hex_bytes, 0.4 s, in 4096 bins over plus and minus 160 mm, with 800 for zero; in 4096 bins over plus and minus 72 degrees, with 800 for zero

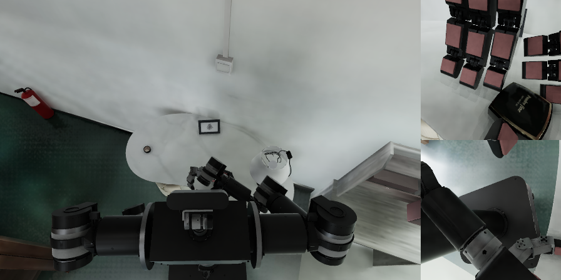R -94 1415 443, -77 63 11, 63 78 -5, 117, tips -35 85 168, 68 209 226, 64 237 201, 67 254 167. L 38 1527 501, 31 94 12, -26 20 -94, 56, tips -26 -98 156, -5 -169 177, -31 -176 144, -31 -193 115. Camera 1552, -1 88 48, 100 1 0

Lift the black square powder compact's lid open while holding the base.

7EA79176680080080000A80080080080080080080080080081080A8068008008008008008008B0800800800800800800800800800800800800
